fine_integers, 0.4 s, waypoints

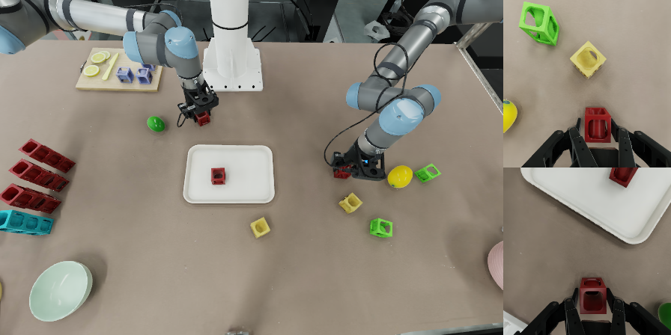R 275 -125 25, 0 -1 -100, 50 -87 0, 59. L 520 388 25, 0 0 -100, -17 -99 0, 60. Camera 804 10 700, -41 7 -91, 5 100 5
27548,-12452,2521,30320,8038,-23,5931,52023,38789,2521,-31275,2599,-27,5969

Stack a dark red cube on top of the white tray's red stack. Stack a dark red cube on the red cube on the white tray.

27553,-12430,2503,30312,8029,-7,1787,52057,38726,2482,-31276,2600,-29,1893
